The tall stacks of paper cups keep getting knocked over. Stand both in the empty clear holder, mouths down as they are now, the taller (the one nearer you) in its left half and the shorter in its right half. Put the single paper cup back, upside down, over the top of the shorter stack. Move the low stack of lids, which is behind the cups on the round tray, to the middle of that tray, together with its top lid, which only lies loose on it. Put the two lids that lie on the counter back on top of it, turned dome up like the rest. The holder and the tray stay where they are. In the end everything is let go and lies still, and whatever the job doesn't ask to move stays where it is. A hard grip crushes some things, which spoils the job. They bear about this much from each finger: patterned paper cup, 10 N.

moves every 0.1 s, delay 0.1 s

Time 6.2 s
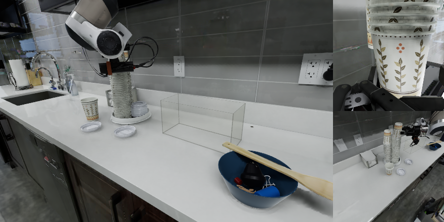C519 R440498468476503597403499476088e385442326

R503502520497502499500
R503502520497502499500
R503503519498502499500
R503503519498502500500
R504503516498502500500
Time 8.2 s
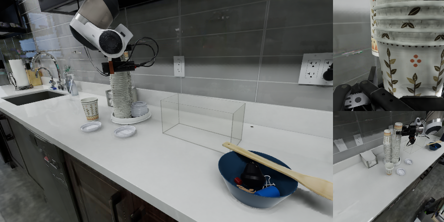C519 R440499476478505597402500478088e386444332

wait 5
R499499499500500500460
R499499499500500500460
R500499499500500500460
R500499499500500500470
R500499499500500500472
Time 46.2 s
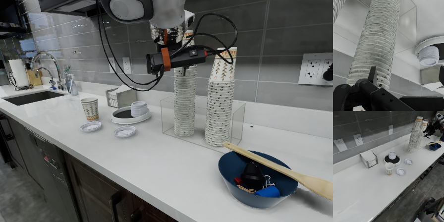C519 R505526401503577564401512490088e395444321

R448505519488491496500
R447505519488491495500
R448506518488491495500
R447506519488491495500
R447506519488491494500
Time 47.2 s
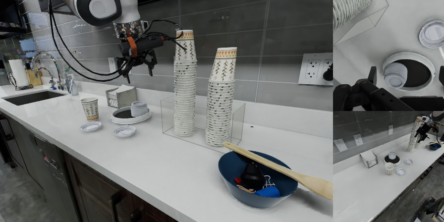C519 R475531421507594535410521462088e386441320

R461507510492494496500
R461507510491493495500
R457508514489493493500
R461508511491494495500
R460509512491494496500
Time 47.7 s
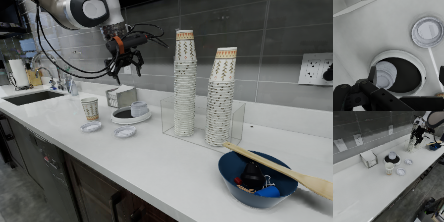C519 R463533429514596525416524452088e383441322

R461511511489494496500
R459513513487493495500
R466512509489495496500
R466511513488494496500
R468510514487494495500
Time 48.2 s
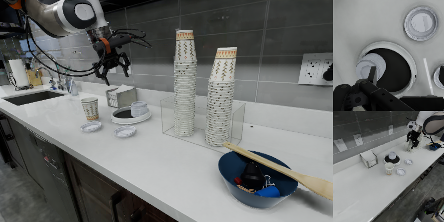C519 R449535437521596517423527443088e381441325

R465510517485494494500
R471509514487495496500
R470509516487495495500
R470509516486495494500
R467510519485494493500
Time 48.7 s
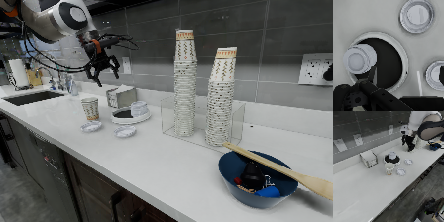C519 R437537445528596507430526433088e380443331

R472509515487496495500
R471509516487496495500
R472509516486495494500
R468509519485494492500
R474508515488496494500
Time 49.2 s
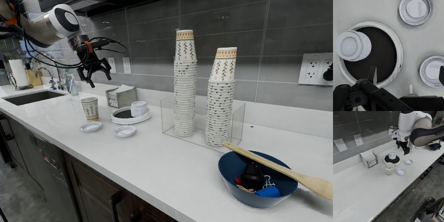C519 R425539453537593498439523424088e378446341

R472510516487496493500
R472511516486496492500
R468512519485495491500
R474510515488497494500
R473512516487496493500
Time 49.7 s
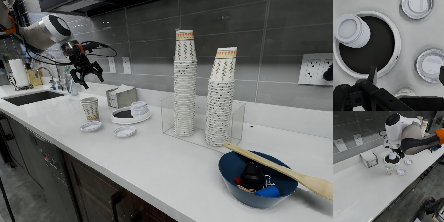C519 R413542461547588491448519417088e375452351

R473512516486496492500
R471513517485495490500
R465517520484494489500
R463520521484494488500
R466520520484494489500
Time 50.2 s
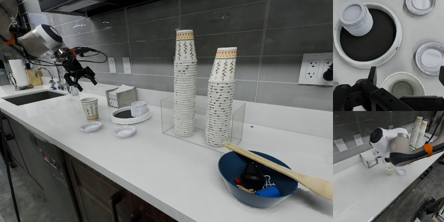C519 R402546469558580484457514411088e369462363

R468523519484494488500
R470525518484494487500
R475524514485494488500
R477529511486495486500
R479533508486495484500
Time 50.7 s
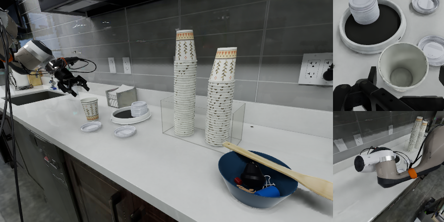C519 R389554476572566481468509406088e359479376

R484530505487496485500
R486534501488496484500
R489533499490496485500
R492530497490497486500
R495523495492498489500
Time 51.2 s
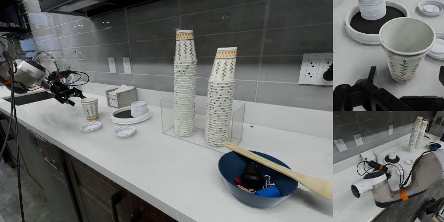C519 R382567479585549482477505403088e350497382

R497518494492499490500
R498514494493500492500
R499511493493501493500
R499509493494501494500
R500508493494501494500
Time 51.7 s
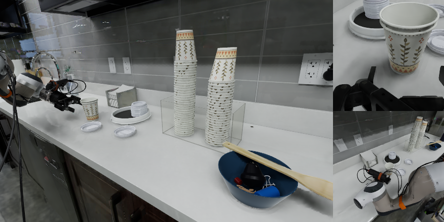C519 R379575480591539484481505402088e345508383

R500508492493501495500
R500507492493501495500
R500508492493501495500
R501506492494501496500
R501503491494502497500
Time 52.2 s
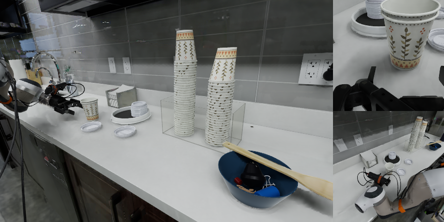C519 R378578480593533486483504401088e343514383

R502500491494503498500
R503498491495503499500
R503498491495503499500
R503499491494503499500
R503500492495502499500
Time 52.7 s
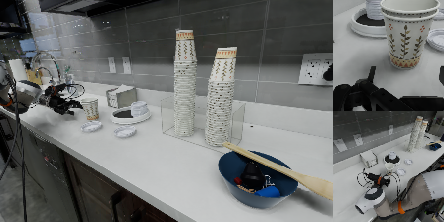C519 R378578480594531485483503401088e343516383

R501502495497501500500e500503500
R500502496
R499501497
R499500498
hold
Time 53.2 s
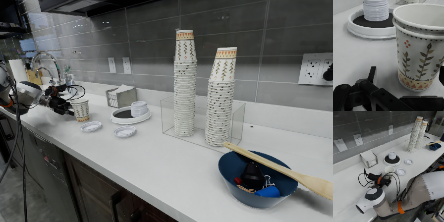C519 R379579478594530483482500402088e343517383

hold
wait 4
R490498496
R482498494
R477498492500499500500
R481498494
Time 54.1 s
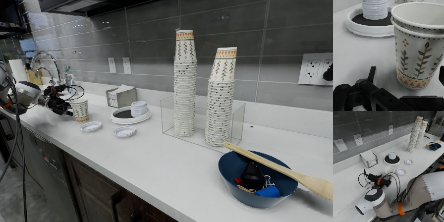C519 R376579478594530483482500402088e342517383

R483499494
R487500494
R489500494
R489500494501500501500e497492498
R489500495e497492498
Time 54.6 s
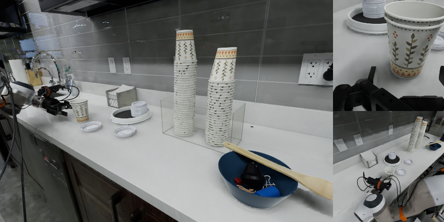C519 R370578476594530484484499401088e339517382

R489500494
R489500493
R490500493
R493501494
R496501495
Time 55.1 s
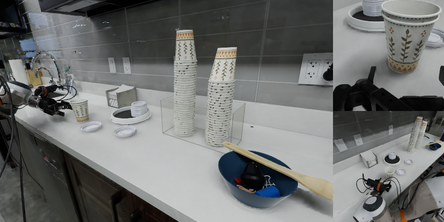C519 R367578475594530485485498401088e337517381

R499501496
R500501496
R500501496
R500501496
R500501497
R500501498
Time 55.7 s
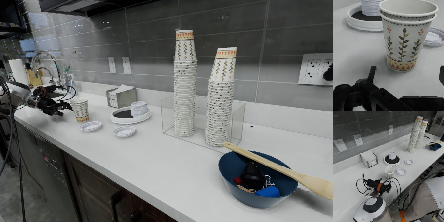C519 R366578475594530485484499401088e337517381

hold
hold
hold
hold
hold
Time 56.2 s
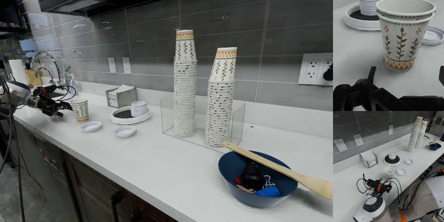C519 R366578474594531484483500401088e338515381

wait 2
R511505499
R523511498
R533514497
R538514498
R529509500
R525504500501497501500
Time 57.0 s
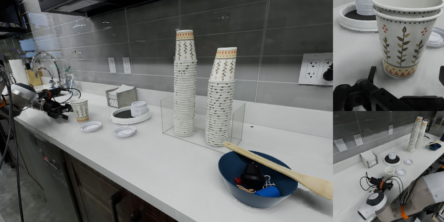C519 R374582472594530482481499402088e340512382

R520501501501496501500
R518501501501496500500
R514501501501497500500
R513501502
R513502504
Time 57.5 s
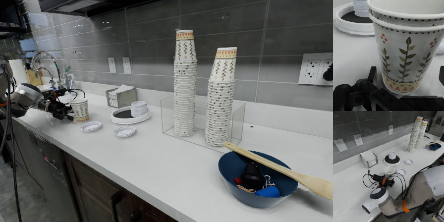C519 R381583470594530482482499402088e344505382

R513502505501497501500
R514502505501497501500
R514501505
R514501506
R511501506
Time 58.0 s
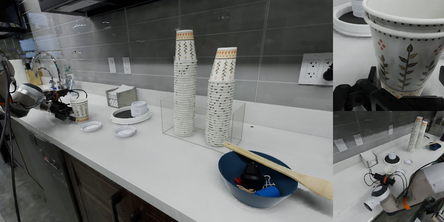C519 R385584469594530483482499402088e345503382

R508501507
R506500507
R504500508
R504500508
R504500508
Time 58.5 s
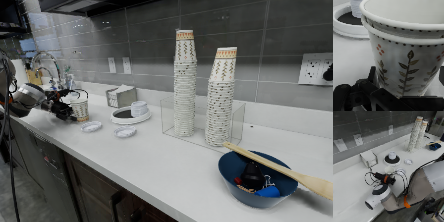C519 R386584469594531483482499402088e346501382

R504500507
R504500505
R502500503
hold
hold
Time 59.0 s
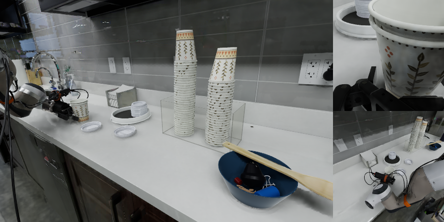C519 R387584471594531485484500401088e346501382

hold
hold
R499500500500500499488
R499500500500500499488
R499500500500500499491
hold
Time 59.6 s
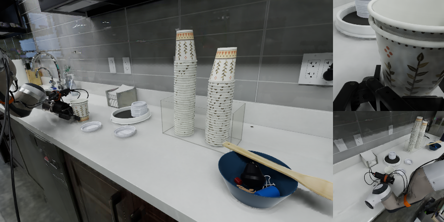C519 R387584471594531485484500401075e346501382

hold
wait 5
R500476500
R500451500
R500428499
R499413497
